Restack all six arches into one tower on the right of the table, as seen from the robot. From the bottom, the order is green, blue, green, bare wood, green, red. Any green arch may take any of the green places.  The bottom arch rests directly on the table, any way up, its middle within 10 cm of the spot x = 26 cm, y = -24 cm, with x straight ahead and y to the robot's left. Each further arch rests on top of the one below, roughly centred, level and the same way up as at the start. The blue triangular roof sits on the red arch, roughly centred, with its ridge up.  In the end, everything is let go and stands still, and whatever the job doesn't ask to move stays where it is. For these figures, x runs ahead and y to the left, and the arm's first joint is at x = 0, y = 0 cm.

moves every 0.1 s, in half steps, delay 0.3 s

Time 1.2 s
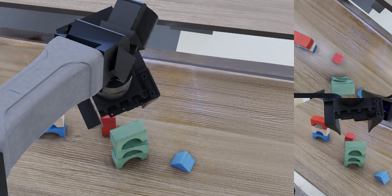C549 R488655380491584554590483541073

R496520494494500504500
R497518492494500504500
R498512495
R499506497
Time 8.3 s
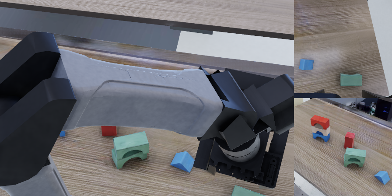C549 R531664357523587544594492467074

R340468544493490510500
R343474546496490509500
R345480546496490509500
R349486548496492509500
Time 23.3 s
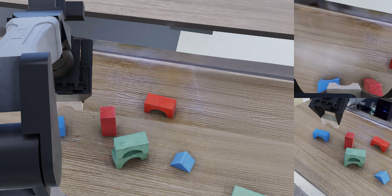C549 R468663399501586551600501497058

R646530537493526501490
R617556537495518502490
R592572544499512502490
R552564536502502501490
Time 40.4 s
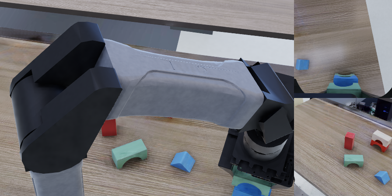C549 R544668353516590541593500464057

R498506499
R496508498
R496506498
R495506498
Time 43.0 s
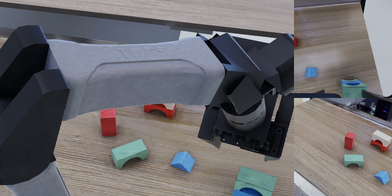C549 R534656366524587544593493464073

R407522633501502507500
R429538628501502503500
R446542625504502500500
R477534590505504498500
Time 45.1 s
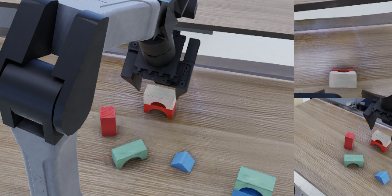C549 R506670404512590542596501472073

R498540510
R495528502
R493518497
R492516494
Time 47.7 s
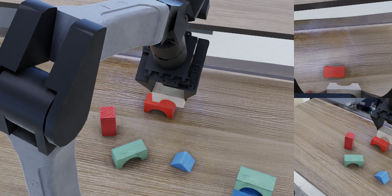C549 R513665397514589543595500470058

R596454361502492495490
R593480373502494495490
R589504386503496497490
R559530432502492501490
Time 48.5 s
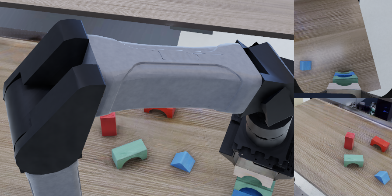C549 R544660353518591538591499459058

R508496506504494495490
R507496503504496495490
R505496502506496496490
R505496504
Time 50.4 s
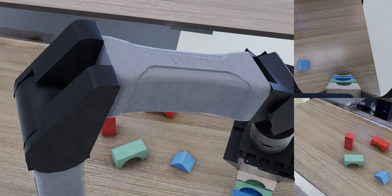C549 R545662354516590541593500464068

R412434520505472485500
R368484539499452497500
R339522559495438506500
R331550568493430510500
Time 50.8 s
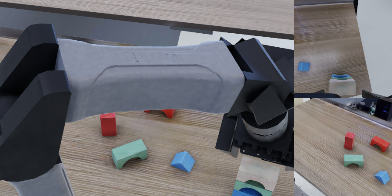C549 R542649354529584546593486467074

R335556568495428506500
R357562578500430500500
R375568588504432495500
R403580584504446495500
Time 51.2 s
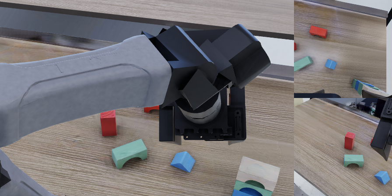C549 R516654365510585551599487502074

R422590575503460497500
R457576551501480498500
R484562535498494499500
R505532522
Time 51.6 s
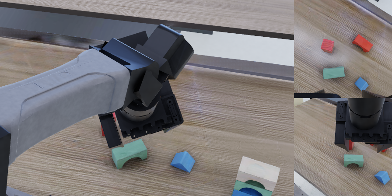C549 R496666375491586551593489535074

R512514517502504496500
R508506510
R505506504
R502508501
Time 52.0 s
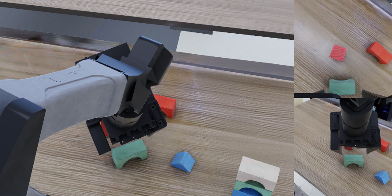C549 R491675380487586550590490541074

R503508499494504499500
R501506498
hold
hold
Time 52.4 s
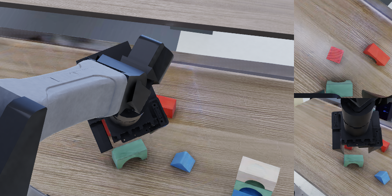C549 R492675380488586550591489541074

hold
hold
hold
hold
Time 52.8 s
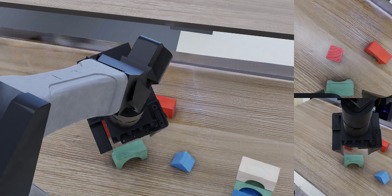C549 R492676380489587549591490540074

hold
hold
hold
hold
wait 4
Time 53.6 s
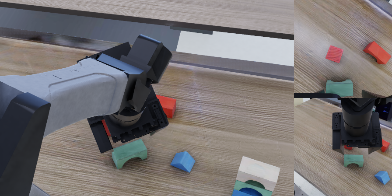C549 R492676380489586549591489540074

R495524491490498507500
R490546482482496511500
R491558487481496513500
R495556496484498510500
R500532504496498505500
R502514510
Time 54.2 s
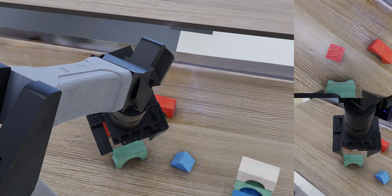C549 R491681379484590541591497541074

R504500511505498498500
R503500508
R501500507
R502500505
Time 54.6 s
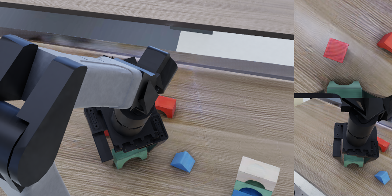C549 R491685378482591538591501541074

R500500504
hold
hold
hold
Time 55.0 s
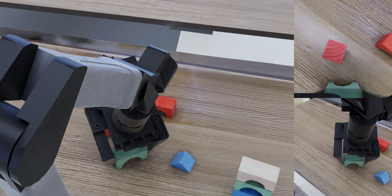C549 R491685379483591539591500541074

hold
hold
hold
hold
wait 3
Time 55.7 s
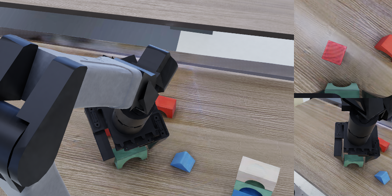C549 R491685379482590539591500542074

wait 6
R499500497500500500475
R499500497500500500475
R498496499500500500488
R499492497503500499492
R496468494506500496492
R494446489512500492492
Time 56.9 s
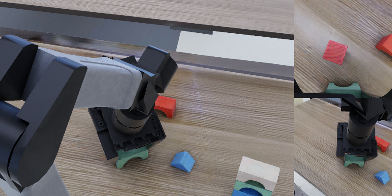C549 R491685379482590539591500542058

R513410475506514496490
R532392459497528501490
R572384443490548507490
R604380435493564506490
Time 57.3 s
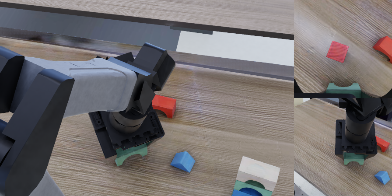C549 R490679379485588544591495541058

R622392424493574506490
R626406416492576507490
R636430417491572509490
R645446416493570510490
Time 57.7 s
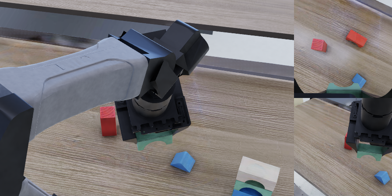C549 R508660372499588548599494513058

R640476423494558508490
R632498430495546506490
R585522453495528506490
R550532472495516506490
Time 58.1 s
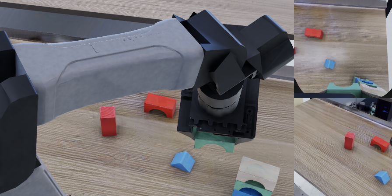C549 R533650360515588545597496475058

R522520486497508503490
R516506494
R514502493
R511502494
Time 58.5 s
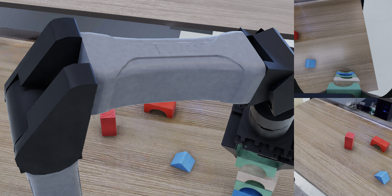C549 R543654354515590541594500465058

R511502494
R511502494
R509502495
R509502495
R507498494
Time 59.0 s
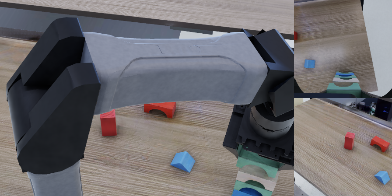C549 R544654354516590541594500465058

R506498496
R503496497
R503496499
R502496501
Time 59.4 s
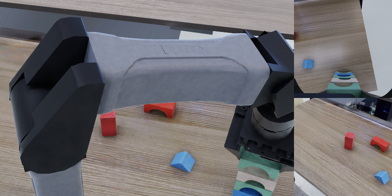C549 R544655353516590540593500463058

R502496501
R502496501
R502496501
hold
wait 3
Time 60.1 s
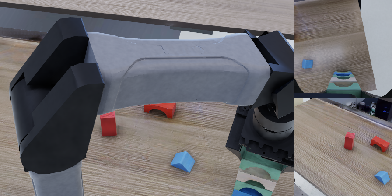C549 R545654353517590540593499463058

R497508501
R497514501498498504490
R497518501499498506490
R497522501499498508490
R497508501499498502517
R497490501502498496517
R496454500505498485513
R494420499509498471500
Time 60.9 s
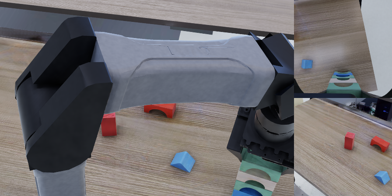C549 R545656353516590540593500463060

R471404520508504473500
R451408541507508479500
R420456580504506495500
R397500607501502507500
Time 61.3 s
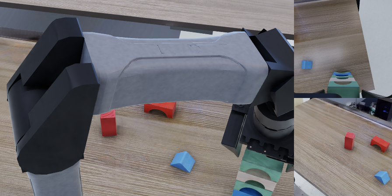C549 R545648353524588542592493462073

R386538617499502513500
R386560616499502513500
R402570614500504511500
R414572617503504508500
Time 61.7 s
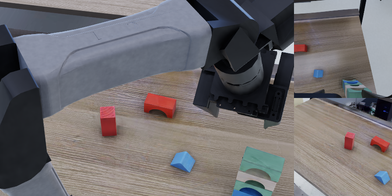C549 R534642368526586545593490465073

R427586618504504506500
R431604618501502507500
R446614596499502508500
R458614580498500505500
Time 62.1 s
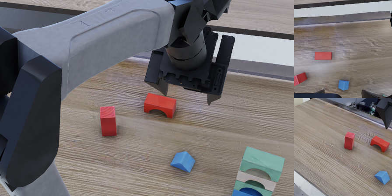C549 R514654390516588545596497471073

R478590549498502504500
R489568528497504501500
R496536514
R495518506
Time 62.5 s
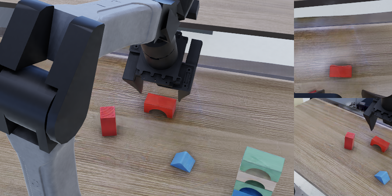C549 R506670402511590542596501473073

R491512500
R489514495
R487514494
R485514493
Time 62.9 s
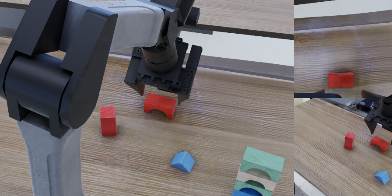C549 R507675405512590542596501470073

R488514492
R492510494
R497504497
hold
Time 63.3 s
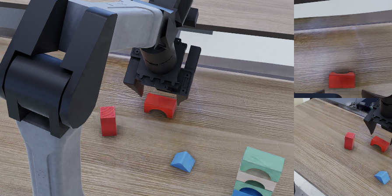C549 R506675405512590542596501471073

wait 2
R505520513503498499500
R509540528505498498500
R509554528503498499500
R505556522500498500500
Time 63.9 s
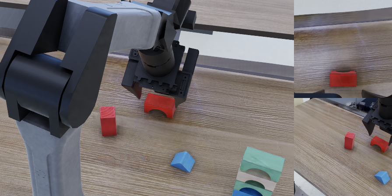C549 R506676405512590541596501471073

R504532515
R505510513
R504496511
R503494508
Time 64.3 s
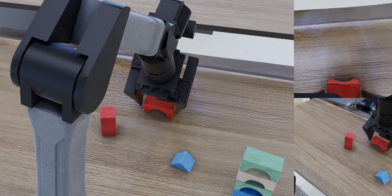C549 R506686407511591540596501472073

R502496505
R500496504
R501496503
R501496503
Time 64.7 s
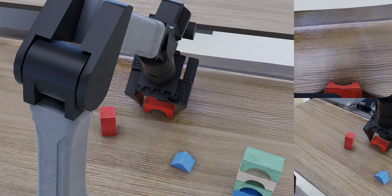C549 R507686408512590541596501472073

R501496503
R501496503
R501496503
R501496503
hold
hold
hold
hold
R501496503
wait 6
R499500497500500500475
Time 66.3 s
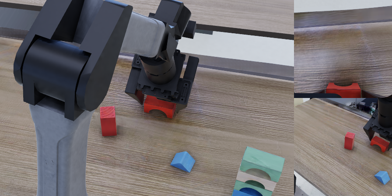C549 R507686408512590542596500472073

R501500498500500500475
R499496497500500500488
R499492497500500500492
R498468495503502499492
R497444492506500496492
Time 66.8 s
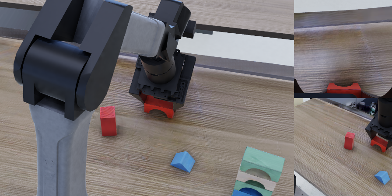C549 R507685408512590542596500472057

R501408470503500499490
R506380448497498501490
R527368420495498502490
R545370395492498503490
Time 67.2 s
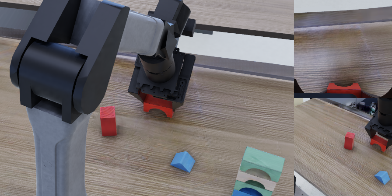C549 R506680407512590543596500472057

R557392368490498507490
R556408356488496508490
R556426352490494508490
R558436353490494507490
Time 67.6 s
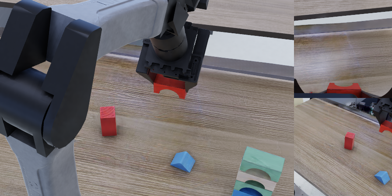C549 R513660399516588545596498470057

R569446356494494504490
R579454360497496501490
R577482373499498502490
R573514386499498506490
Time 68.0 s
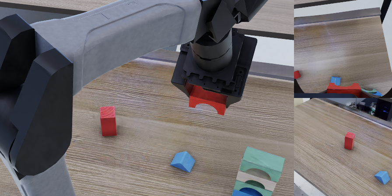C549 R528646377518589542594497466057

R545546430497494512490
R524560467499492513490
R505542494500490509490
R498528504502492505490
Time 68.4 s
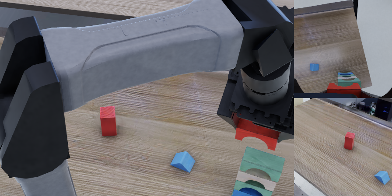C549 R544642353522589539591495459057

R501520503503496503490
R501520503
R500520500
R499520502
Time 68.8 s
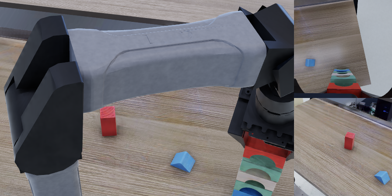C549 R545645353519590539593497462057

R499518502
R502512501
R504506502
R503500499
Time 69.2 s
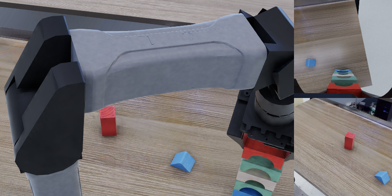C549 R544647353517590540593498463057

hold
hold
hold
R501508498498500504490
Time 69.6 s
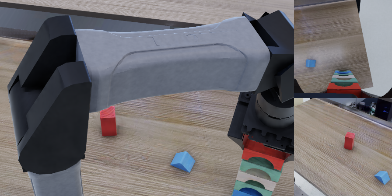C549 R545647353517590541593499464057

R501514498498500505490
R501504498499500502518
R501488498500500496518
R496452498504500482514
R495416498510500469500
R472406509506472468500
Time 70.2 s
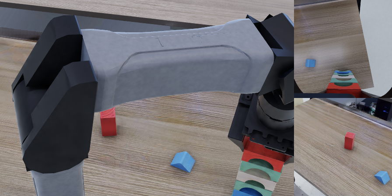C549 R545648353516590541593500464076

R451408522502444472500
R427466540493418486474
R412516555486402496474
R405556556482394501486
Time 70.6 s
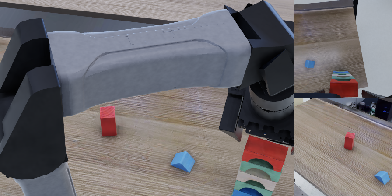C549 R544640353524587544594490468074

R408572548480392500508
R423574544483392494500
R438578545484390491500
R451588550486392487500
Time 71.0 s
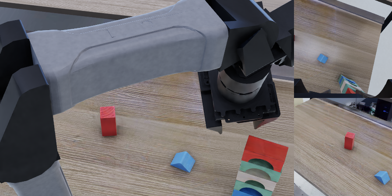C549 R530645363501589545597488521049

R465598554488394483500
R476610553490408484500
R487616549491422485500
R500594535494448489500
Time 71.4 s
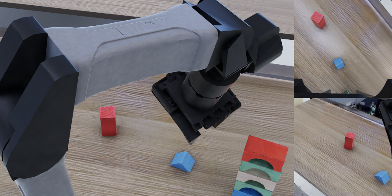C549 R518659370480592533571490569049

R509570524496470489500
R519530517500486489500
R516508514501492487500
R509500509500494491500
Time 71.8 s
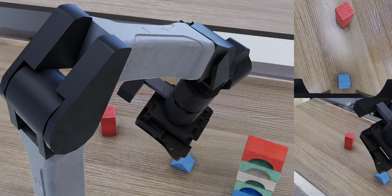C549 R514677375471593521547494588049

R505498504499496493500
R502498501498496495500
hold
hold
